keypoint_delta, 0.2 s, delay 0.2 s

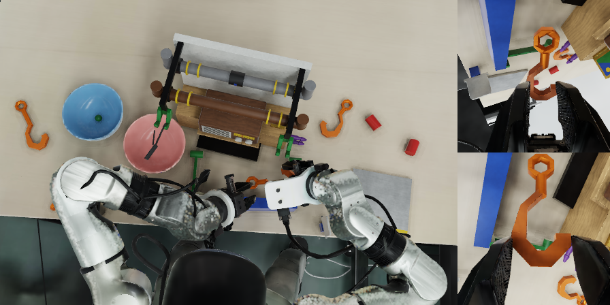R 117 826 165, -36 89 27, -20 -36 91, 47. L 39 817 142, 57 71 41, -20 -37 91, 21. Camera 940, 0 97 26, 100 0 0

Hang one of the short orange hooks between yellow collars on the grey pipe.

R500500500498496512503505489 L511517512502500498501500498
